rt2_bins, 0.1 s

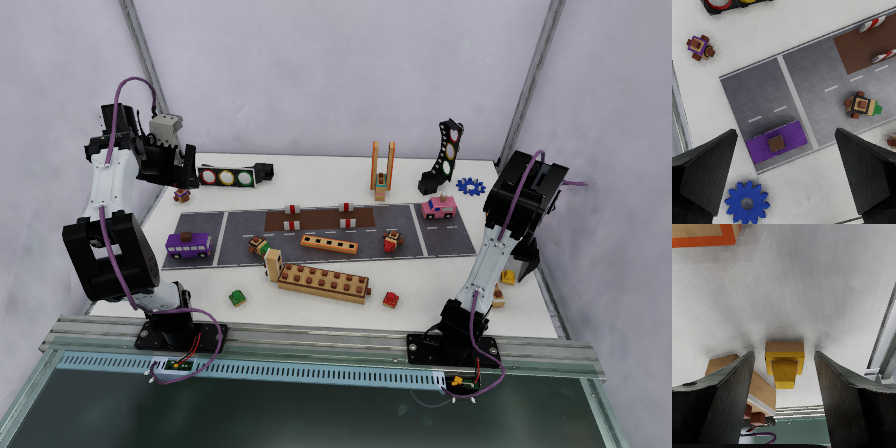R 222 -482 16, -1 0 -100, -22 -98 0, 54. L 289 347 240, 76 -20 -62, -26 -97 0, 88. Camera -459 -83 819, 72 5 -69, 6 -100 -1

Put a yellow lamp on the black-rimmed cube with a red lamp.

0 128 128 128 128 128 128 215 128 128 128 128 128 128 0
